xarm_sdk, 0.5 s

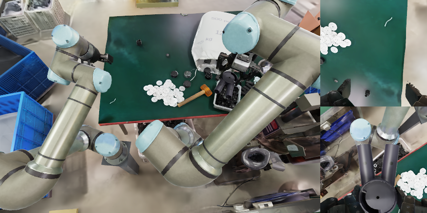R 209 -269 557, 0 0 -100, 41 91 0, 61. L 379 318 420, 48 -2 -88, 0 100 -2, 88. Camera -200 -31 1050, 47 3 -88, 8 -100 1
right.set_servo_cartesian([208.8, -268.7, 557.5, -179.9, -0.2, 156.0])
right.set_gripper_position(591)
left.set_servo_cartesian([379.2, 317.5, 420.3, -178.8, 28.8, -179.3])
left.set_gripper_position(850)

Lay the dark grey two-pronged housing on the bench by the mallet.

right.set_servo_cartesian([244.6, -295.0, 531.9, -179.9, 0.0, 154.4])
right.set_gripper_position(207)
